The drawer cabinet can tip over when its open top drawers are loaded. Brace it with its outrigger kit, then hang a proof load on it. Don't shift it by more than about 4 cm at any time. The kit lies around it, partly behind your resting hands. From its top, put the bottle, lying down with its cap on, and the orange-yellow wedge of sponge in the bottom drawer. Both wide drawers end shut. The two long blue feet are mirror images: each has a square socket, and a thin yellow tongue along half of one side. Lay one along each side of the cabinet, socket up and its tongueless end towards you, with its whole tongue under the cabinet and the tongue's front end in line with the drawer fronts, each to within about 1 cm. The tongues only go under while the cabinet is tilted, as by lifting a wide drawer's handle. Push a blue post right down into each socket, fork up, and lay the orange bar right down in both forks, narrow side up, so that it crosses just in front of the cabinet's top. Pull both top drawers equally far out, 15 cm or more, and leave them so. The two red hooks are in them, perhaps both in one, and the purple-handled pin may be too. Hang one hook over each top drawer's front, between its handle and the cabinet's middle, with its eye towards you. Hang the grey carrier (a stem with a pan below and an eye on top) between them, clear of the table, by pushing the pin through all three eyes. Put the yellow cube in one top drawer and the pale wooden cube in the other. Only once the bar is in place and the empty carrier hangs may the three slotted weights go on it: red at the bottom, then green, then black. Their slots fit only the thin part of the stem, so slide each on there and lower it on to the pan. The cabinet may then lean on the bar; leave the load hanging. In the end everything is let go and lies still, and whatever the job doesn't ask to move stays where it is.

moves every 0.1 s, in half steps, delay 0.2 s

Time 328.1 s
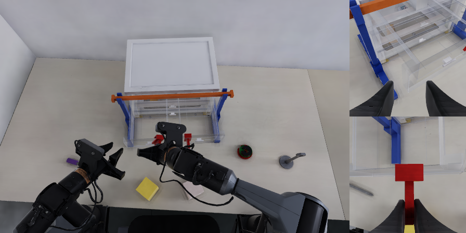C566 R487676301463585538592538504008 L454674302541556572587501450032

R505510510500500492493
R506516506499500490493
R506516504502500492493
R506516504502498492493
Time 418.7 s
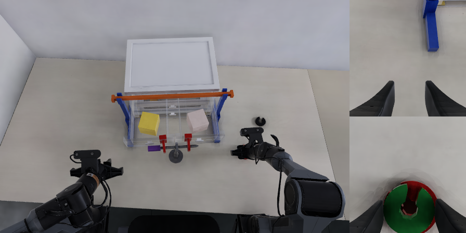C566 R575731314496595530600501509053 L439697297500580559600500500030

R504506502
R502506502
R502506502
R504506502
R504506502
R502506502
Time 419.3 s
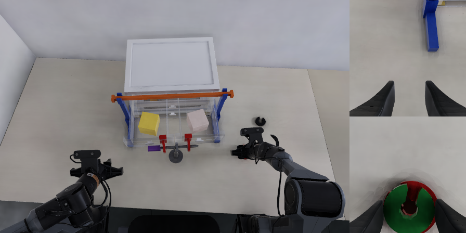C566 R575731314496595530600501509053 L439697297500580559600500500030

R504506502
R504506502
R504506502
R504506502
R504506502
R502506502
R502506502
R502506502
R502506500
R502506500
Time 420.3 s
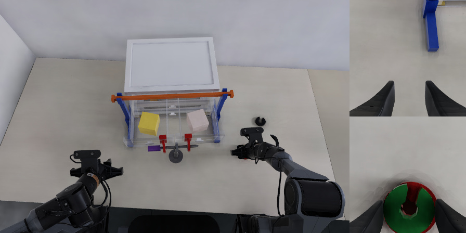C566 R575731315497595531600501509053 L439697297500580559600500500030

R502480504
R500456508500502500490
R508460536500510502490
R516468569502516502490
R524480591504522502490
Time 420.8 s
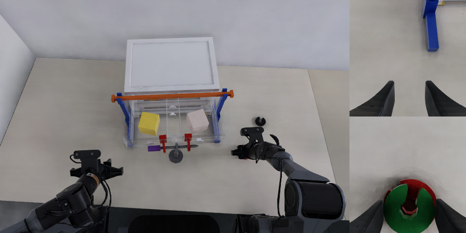C566 R575729315497596528600501508053 L439697297500580559600500500030

R526492593504524500490
R528498590502524500490
R527498581502522500490
R522508561502516500490
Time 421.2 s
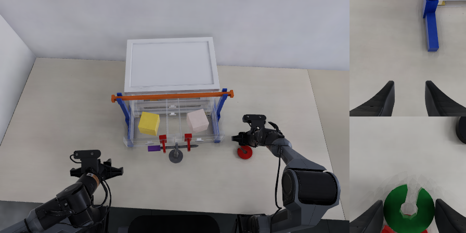C566 R578728329500595530600501497053 L439697297500580559600500500030

R517520543502512500490
R514524525502508500490
R511518519504506500490
R509504517506504500490
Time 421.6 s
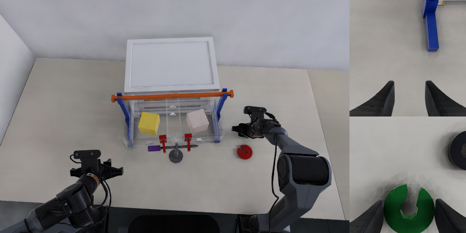C566 R580733335502596528599501490053 L439697297500580559600500500030

R509496515
R509496509502502500519
R508496507502502500519
R508496507502502500517
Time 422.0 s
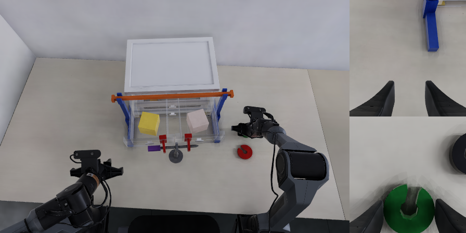C566 R580734337502595530599501489054 L439697297500580559600500500030

R507494510
R507494510
R507494510
R507492510
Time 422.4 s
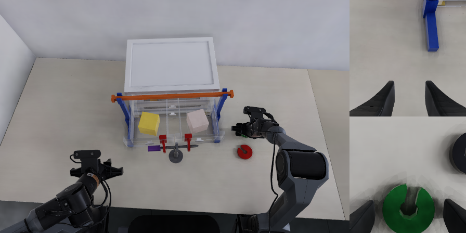C566 R580734337502596529599501489071 L439697297500580559600500500030

R507492510
R507492510
R506466508
R506442506
R508430496510500493513
R509430489517498489513
R511452477527492486507
R510472469535486486500
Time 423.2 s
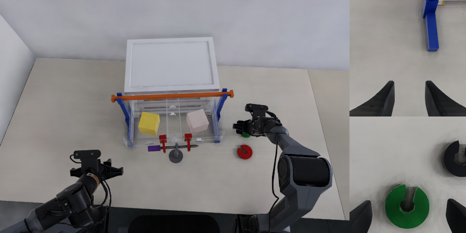C566 R581726337505594533599499489083 L439697297500580559600500500030

R506486468539482490500
R502492470542482493500
R506494472542482495500
R508494469542480495500
